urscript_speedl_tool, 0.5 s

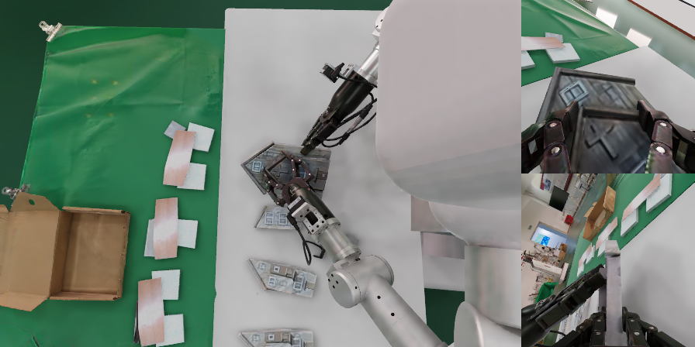R 125 900 234, -61 38 -70, -5 86 51, 21. L 40 893 192, -47 45 76, 71 -32 63, 69. Camera 990, 0 98 18, 100 0 0

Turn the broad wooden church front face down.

speedl(in_tool([0.000, 0.000, 0.000, 0.00, 0.00, 0.00]), a=5) # right
rq_move(255) # right
speedl(in_tool([-0.002, 0.002, 0.000, 0.00, 0.00, 0.00]), a=5) # left
rq_move(41) # left
